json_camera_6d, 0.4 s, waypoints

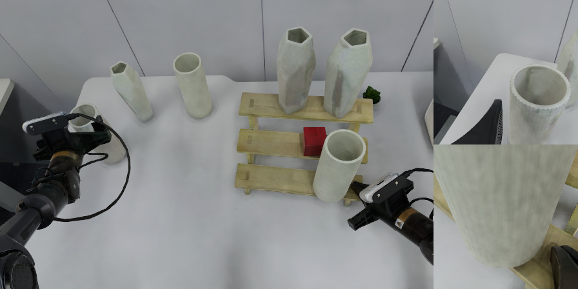R 327 101 817, -38 -37 85, 84 -53 14, 0. L -321 -39 810, -16 -55 82, 96 -29 0, 97. Camera 862, -14 -50 -86
{"right": {"position": [0.327, 0.101, 0.817], "rotation": [-0.396, -0.764, -0.510, 0.836, -0.529, 0.144], "gripper": 0.000}, "left": {"position": [-0.321, -0.039, 0.810], "rotation": [-0.238, -0.786, -0.571, 0.957, -0.289, 0.000], "gripper": 0.097}}

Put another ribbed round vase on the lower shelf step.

{"right": {"position": [0.339, 0.124, 0.831], "rotation": [-0.411, -0.811, -0.416, 0.847, -0.509, 0.155], "gripper": 0.000}, "left": {"position": [-0.327, -0.048, 0.903], "rotation": [-0.243, -0.818, -0.522, 0.958, -0.288, 0.005], "gripper": 0.097}}
